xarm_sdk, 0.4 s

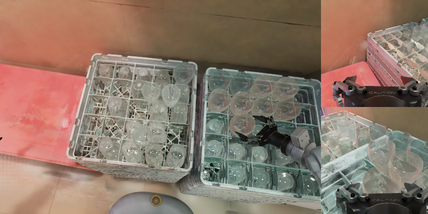R 466 -315 836, 52 56 -64, 74 -68 0, 100. L 297 553 944, 68 -43 -59, -50 -86 5, 101. Camera 168 -29 1667, 36 5 -93, 13 -99 0
right.set_servo_cartesian([466.3, -315.5, 835.8, 179.8, -50.2, 47.5])
right.set_gripper_position(839)
left.set_servo_cartesian([297.2, 553.4, 943.5, 174.9, -53.8, -26.2])
left.set_gripper_position(850)

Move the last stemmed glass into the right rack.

right.set_servo_cartesian([458.9, -322.7, 884.0, 179.8, -50.0, 47.7])
right.set_gripper_position(850)
